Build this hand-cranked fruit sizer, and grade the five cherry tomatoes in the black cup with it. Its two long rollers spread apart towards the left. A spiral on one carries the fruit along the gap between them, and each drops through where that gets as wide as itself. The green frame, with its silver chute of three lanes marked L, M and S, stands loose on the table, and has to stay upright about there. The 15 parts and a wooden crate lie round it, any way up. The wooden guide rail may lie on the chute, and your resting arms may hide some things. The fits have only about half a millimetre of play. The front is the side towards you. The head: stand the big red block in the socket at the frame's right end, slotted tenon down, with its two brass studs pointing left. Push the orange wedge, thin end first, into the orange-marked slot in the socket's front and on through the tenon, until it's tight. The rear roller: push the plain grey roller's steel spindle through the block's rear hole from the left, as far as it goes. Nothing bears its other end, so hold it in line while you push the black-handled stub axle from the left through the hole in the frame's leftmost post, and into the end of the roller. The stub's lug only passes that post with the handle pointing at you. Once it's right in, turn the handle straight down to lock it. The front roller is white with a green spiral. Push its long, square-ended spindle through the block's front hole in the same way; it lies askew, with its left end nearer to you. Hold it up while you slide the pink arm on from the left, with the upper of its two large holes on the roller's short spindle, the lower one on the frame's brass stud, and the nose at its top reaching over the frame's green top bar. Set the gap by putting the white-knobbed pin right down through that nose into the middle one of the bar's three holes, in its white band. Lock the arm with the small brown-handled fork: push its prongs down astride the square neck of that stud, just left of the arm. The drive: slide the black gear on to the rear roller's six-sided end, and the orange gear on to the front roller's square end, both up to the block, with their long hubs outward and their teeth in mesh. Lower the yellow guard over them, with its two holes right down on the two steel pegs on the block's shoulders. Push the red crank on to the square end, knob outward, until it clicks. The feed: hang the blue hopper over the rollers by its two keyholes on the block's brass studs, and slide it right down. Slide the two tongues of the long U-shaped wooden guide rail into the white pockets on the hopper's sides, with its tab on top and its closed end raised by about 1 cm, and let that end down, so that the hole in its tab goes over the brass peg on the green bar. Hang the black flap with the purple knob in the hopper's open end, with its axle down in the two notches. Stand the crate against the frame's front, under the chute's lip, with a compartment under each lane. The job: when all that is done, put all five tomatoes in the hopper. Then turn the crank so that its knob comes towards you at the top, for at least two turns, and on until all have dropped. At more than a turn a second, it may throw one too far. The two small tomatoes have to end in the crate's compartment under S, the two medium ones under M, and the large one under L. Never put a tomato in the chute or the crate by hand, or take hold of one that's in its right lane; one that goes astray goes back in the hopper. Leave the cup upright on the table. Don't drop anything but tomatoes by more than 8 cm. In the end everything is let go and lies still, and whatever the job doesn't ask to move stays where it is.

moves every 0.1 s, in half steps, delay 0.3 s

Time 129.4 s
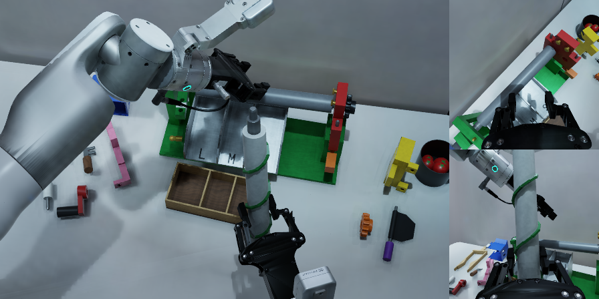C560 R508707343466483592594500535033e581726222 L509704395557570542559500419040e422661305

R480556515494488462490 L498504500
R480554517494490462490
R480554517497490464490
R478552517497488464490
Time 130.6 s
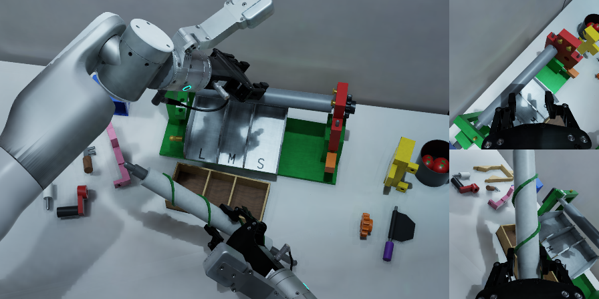C560 R496734352445530578555444561033e588715244 L509705396557571542560500420040e422661305

R517492570499490464490e480454570
R516492568499490464490e476452568
R514492569497490466490
R516490568497490466490
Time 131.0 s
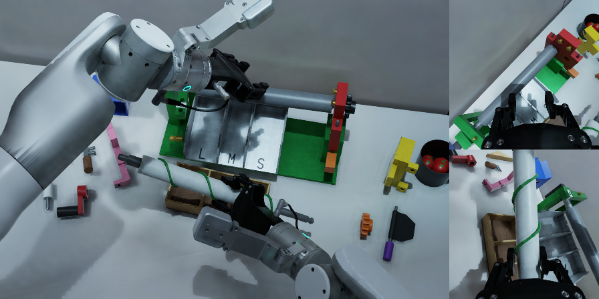C560 R497734364447546571532433567033e586706259 L509705396557571542560500420040e422661305

R514490569499492468490
R514490565501496478490 Le498490498
R511492559500498486490 Le498490498
R510496539499500494490 L499494504
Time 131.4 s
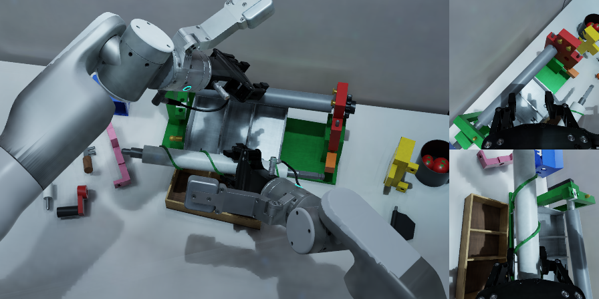C560 R499735376454561565509430571033e581696271 L509705396557571542560500420040e422661305

R509496533 L498496502
R509500533
R507498535
R505496521
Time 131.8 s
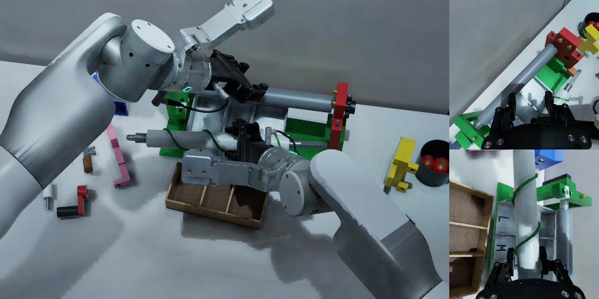C560 R500734386458565563501430572033e574690278 L509705395556571542560501420040e422661305

R505496518
R507498519
R507498521
R507496519
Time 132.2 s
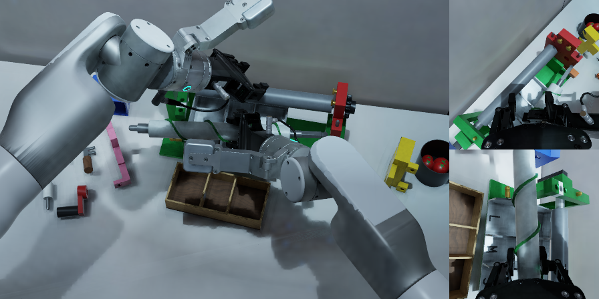C560 R501734390458565563501430572033e570689280 L508705396557571542560500420040e422660305

R505496519
R505496519
R504496514
R505496507
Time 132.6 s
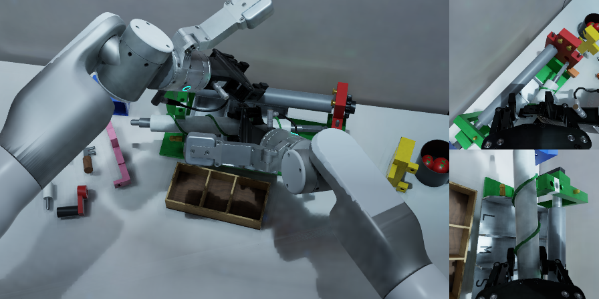C560 R501735393458565563501430572033e568688281 L508705396557571542560500420040e422660305

R505496505
R505496505
R505496505
R503496504
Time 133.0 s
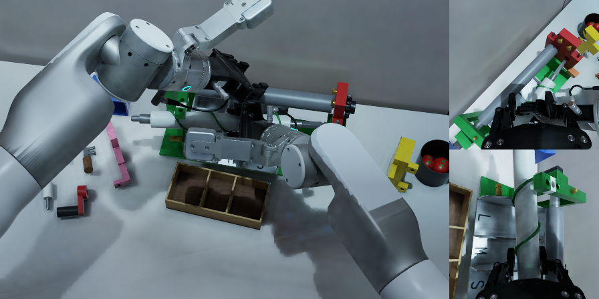C560 R501735394458565563501430572033e567687282 L508705396557571542560500420040e422660305

R503496504
R502498502
hold
hold
hold
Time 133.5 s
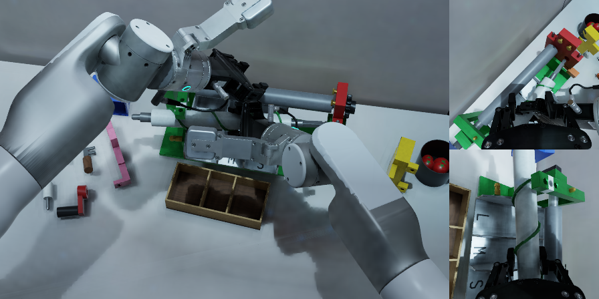C560 R502734395458565564501430572033e567687282 L508705396557571542560500420040e422660305

R506500501502500498490
R512500500
R516502500
R518502499
R514502498
R508502497
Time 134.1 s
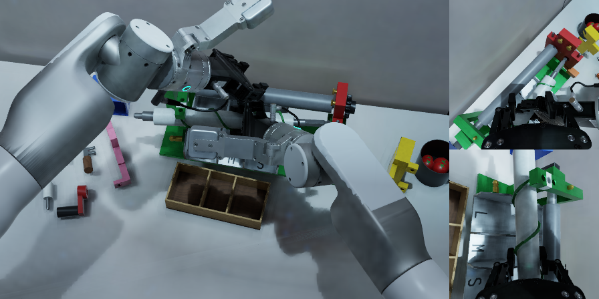C560 R503734395459564564501430571033e567687282 L508705396557571542560500420040e422660305

R506502499
R504502499
hold
hold
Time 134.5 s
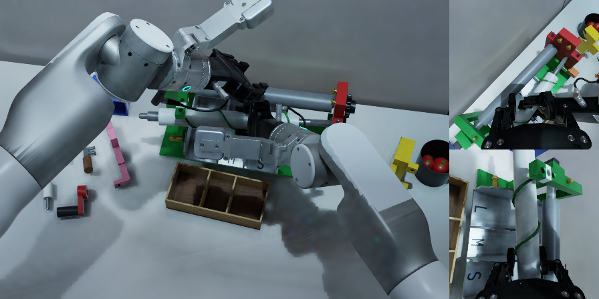C560 R505734395459564564501430571033e569687281 L508705396557571542560500420040e422660305

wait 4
R510502499
R520500499
R524500498
R522498499
R520498497
R518498497
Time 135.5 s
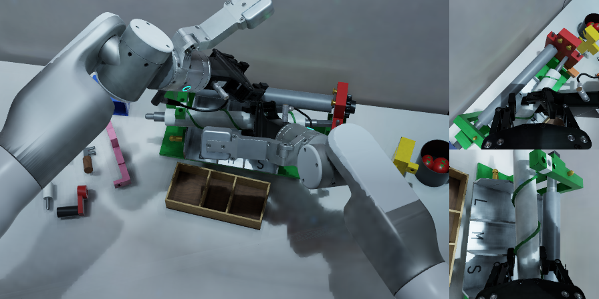C560 R508734395459565564501430571033e571687281 L508705396557571542560500420040e422660305

R514500498
R512500498
R512500498
R514498498
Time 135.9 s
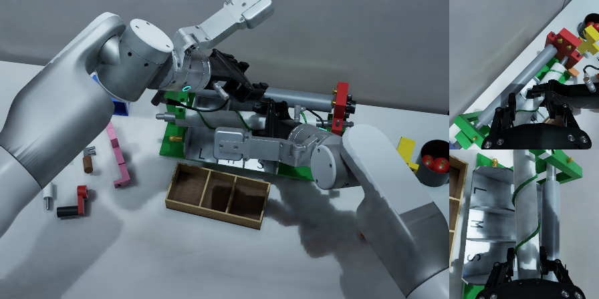C560 R512734394459565565501430571033e573687280 L508705396557571542560500420040e422660305

R510500499
R506500501
hold
hold
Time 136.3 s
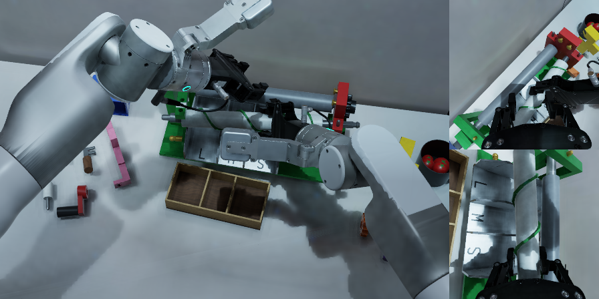C560 R514734394459565564501430571033e575687279 L508705396557571542560500420040e422660305

hold
R504500499
R510500499
R512500498
R512500498
R512500498
R508500499
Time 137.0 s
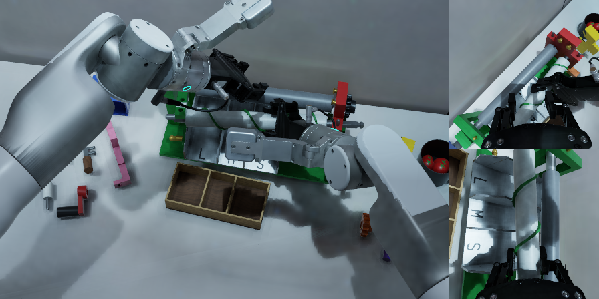C560 R516733394459565564501430571033e576687279 L508705396557571542560500420040e422660305

hold
hold
hold
hold
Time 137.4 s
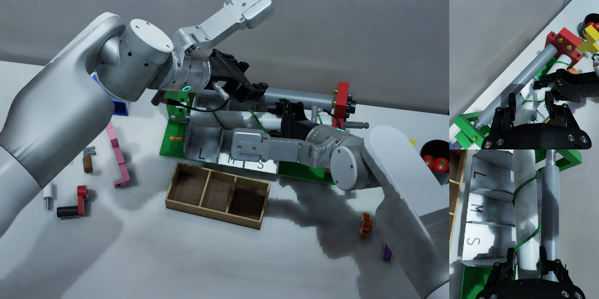C560 R518733394459565564501430571033e577687278 L508705396557571542560500420040e421660305

L479500497504510512484
L457502494507520523484
L441498499510522529488
L439498499511522531500
L441498499511522531500
L443498498508522529500
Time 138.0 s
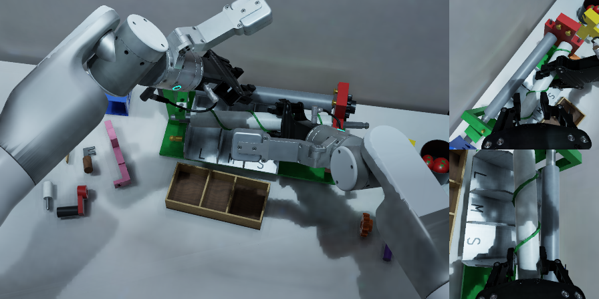C560 R518733394459565564501430571033e577687278 L504705394553575539551509414026e421656305

L443500496508522529500
L441498499510522529500
L443498496510522529500
L443498496508522529500
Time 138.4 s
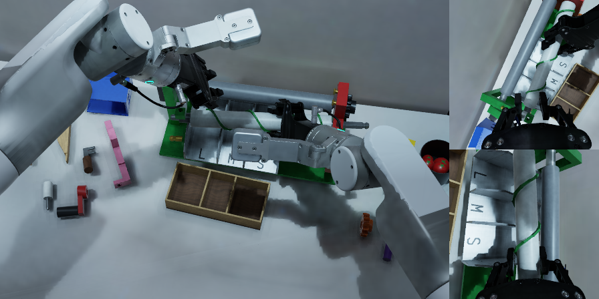C560 R518733394459565564501430571033e577687278 L491706393541584536529525408024e419648303

L445500494508522529500
L445500494509522531500
L445500494508524529500
L445498494510524529500e482484489
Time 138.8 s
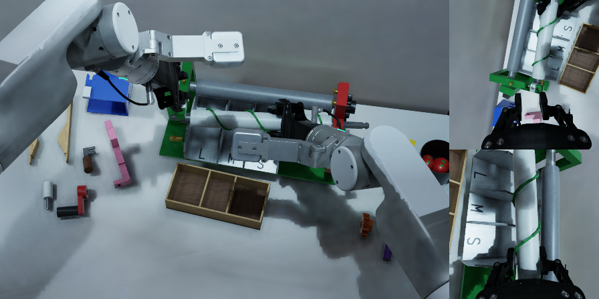C560 R518733394459565564501430571033e577687278 L481706392531588535510534406024e417643301

L443498494510522529500
L448500492508524527500
L448502494508524529500
L450504493508522529500
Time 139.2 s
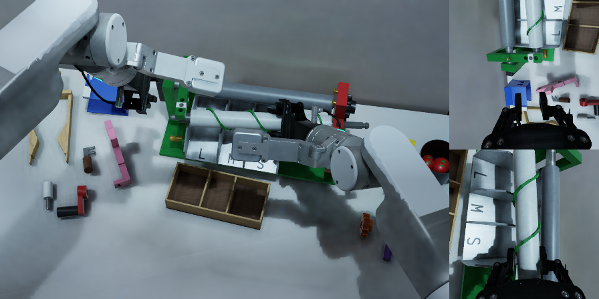C560 R518733394459565564501430571033e577687278 L468706391516591538484540410024e414639299

L463518495508524529500
L471530498508524529500
L483544496508524529500
L491550497508524529500
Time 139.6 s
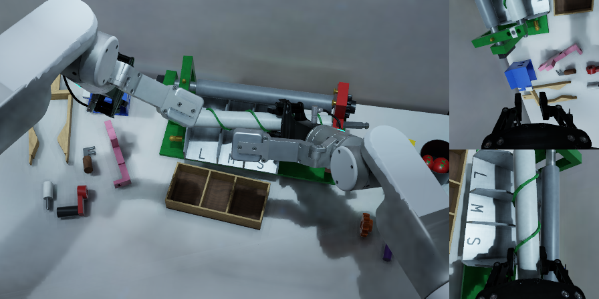C560 R518733394459565564501430571033e577687278 L460706390506591541463540416024e412636297

L493554497506524529500
L493558497506524529500
L493558497508524529500e502530512
L493560495506524529500e498536512
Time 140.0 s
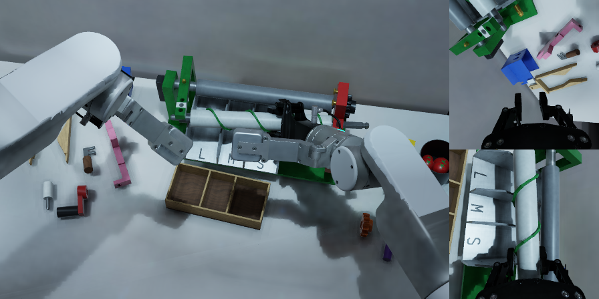C560 R518733394459565564501430571033e577687278 L456714390494588547442535427024e412636297

L497562492506522525500
L497558494506524527500
L493558495506524529500
L493558497508524529500e502540514
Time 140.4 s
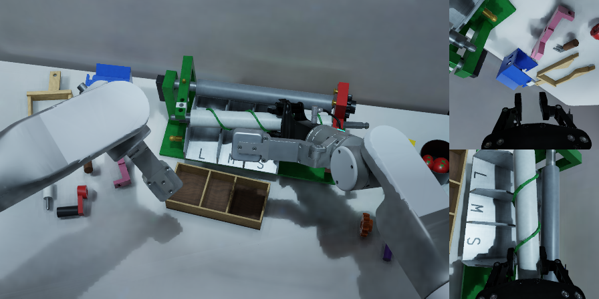C560 R518733394459565564501430571033e577687278 L454725390485583554424525440024e414640299

L494556499508522525500e496550513
L495556495503516518500
L498540498502512514500
L497530507501508510500e497534507
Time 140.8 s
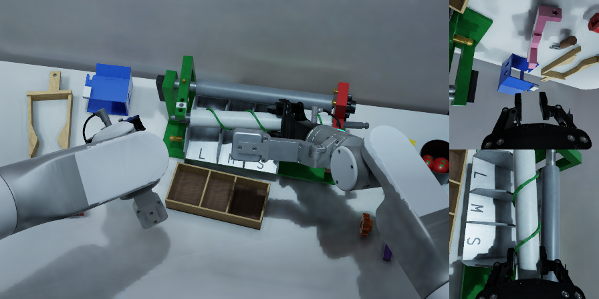C560 R518733394459565564501430571033e577687278 L452735390478575563411511456024e416644302

L496522511503504504500e488538504
L495522509500500500500
L497516509
L499512510500502502500
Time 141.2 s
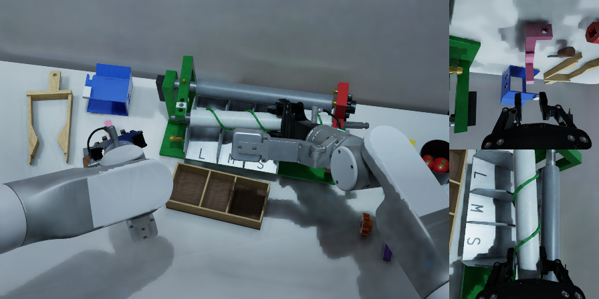C560 R518733394459565564501430571033e577687278 L451742391477572566407503464024e417651303

L499514508501504504500e494526501
L497514509e492528501
L497516505
L501506504
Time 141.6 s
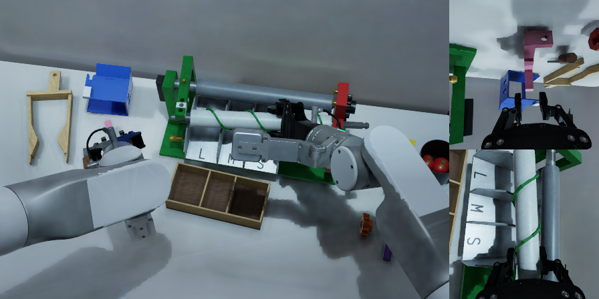C560 R518733394459565564501430571033e577687278 L451745392476571566406502465024e416654304

L503502504
L504500501
hold
hold
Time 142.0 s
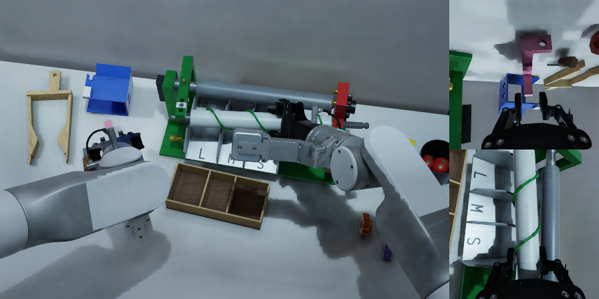C560 R518733394459565564501430571033e577687278 L450747393476571566406501465024e416658304

L499510510
L496518517
L494518517500500502500
L496514513
L496512511
L493512509
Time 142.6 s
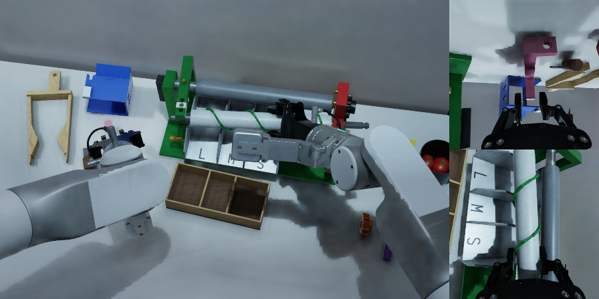C560 R518733394459565564501430571033e577687278 L450749396476571566406501465024e417659304

L493512509e500520500
L496514511e500522500
L495512507
L497506505500500500476
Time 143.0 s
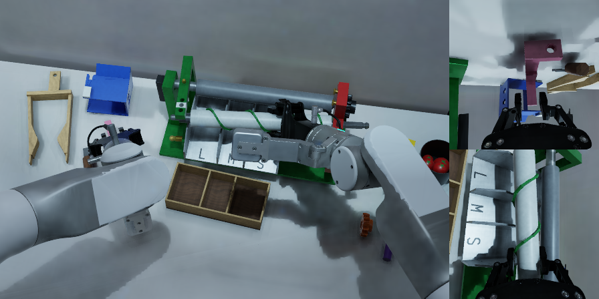C560 R518733394459565564501430571033e577687278 L449751398476571567406501466024e418661305

L500500502500500500476
L500500500500500500485
L500500500500500500489
L500500500500500500489
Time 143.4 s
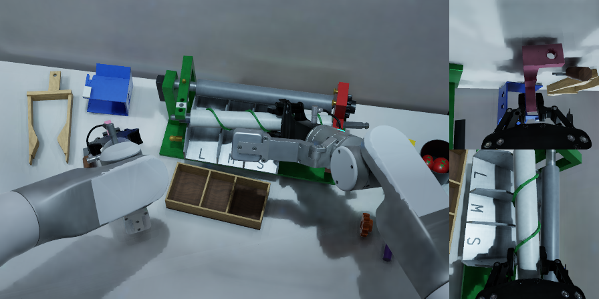C560 R518733394459565564501430571033e577687278 L448753399476571566406500465013e418664305

L500500500500500500489
L500476500502498498490
L500454500501496496490
L502444502502488488490
L504450501503482481490
L504460501504476475490
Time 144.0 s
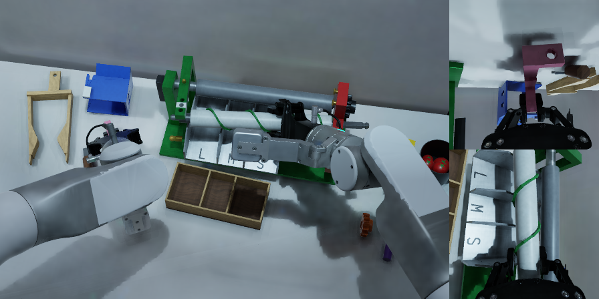C560 R518733394459565564501430571033e577687278 L448749398476571566407501464012e417662304

L502468502504474473490
L502470502504472473490
L502472500504472471490
L504472499504474471490
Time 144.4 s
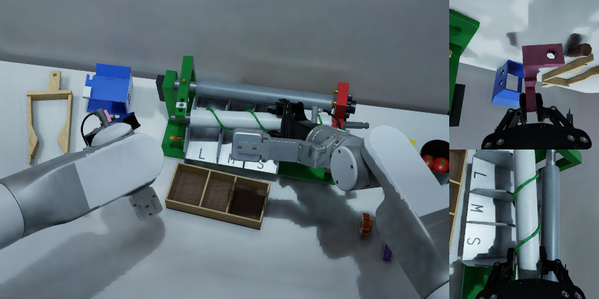C560 R518733394459565564501430571033e577687278 L449742398477573564413515452012e414660303

L502474498504472471490
L504476497504472471490
L504476497502474471490
L502476498502474473490
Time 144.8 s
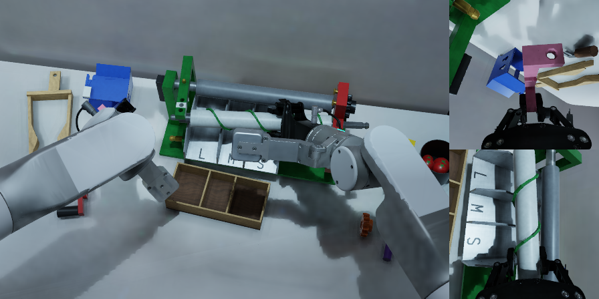C560 R518733394459565564501430571033e577687278 L449736398479576562429532437012e411660303

L502474500504472473490
L504476497504472471490
L506476497504472471490
L509482495504474471490
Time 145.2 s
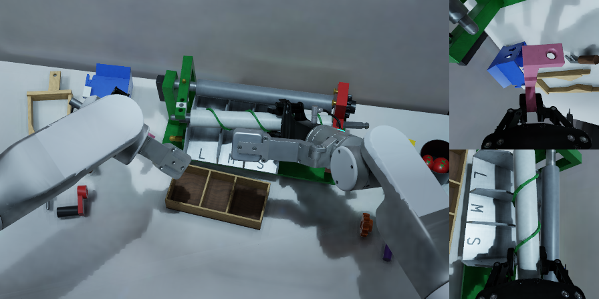C560 R518733394459565564501430571033e577687278 L449731398483578560451546426012e408660302

L515488494504474471490
L517494489502472471490
L523498489502472473490
L525500488504474473490
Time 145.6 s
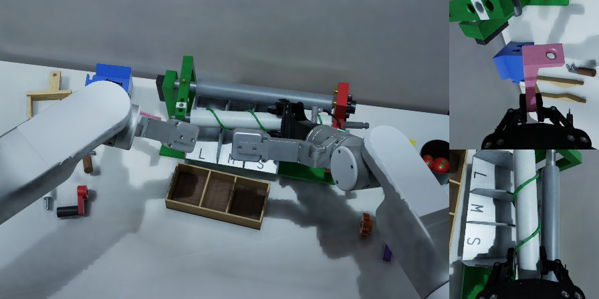C560 R518733394459565564501430571033e577687278 L451727397487580559477555420012e406662301

L526502486504474471490
L524502484502474471490
L522502487502474471490
L524502486504474471490
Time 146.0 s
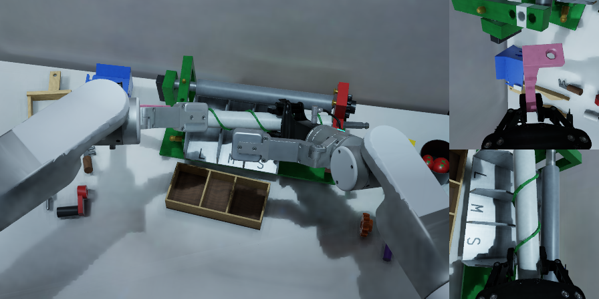C560 R518733394459565564501430571033e577687278 L455726395491580559505559420012e405667300

L524504484502472471490
L524506484502472471490
L523502489504474473490
L509502493506468473490e490482498
